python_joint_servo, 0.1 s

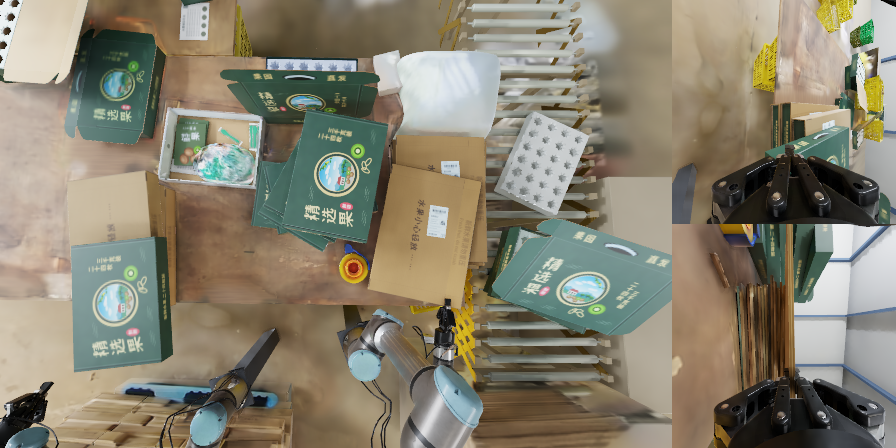R joints -53 -78 137 -59 -27 -90, 91 -702 156, 90 -44 1, -1 0 100, 9. L joints 141 -94 106 -120 -126 152, 342 691 339, 61 -18 -77, 74 -21 64, 0. Camera 448 -354 1225, 8 -3 -100, -34 -94 0
right.servo_j([-0.926, -1.358, 2.393, -1.026, -0.473, -1.578])
right.gripper.move(0.009)
left.servo_j([2.460, -1.638, 1.856, -2.091, -2.204, 2.650])
left.gripper.move(0.000)

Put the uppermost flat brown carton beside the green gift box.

right.servo_j([-0.976, -1.391, 2.441, -1.040, -0.495, -1.577])
right.gripper.move(0.043)
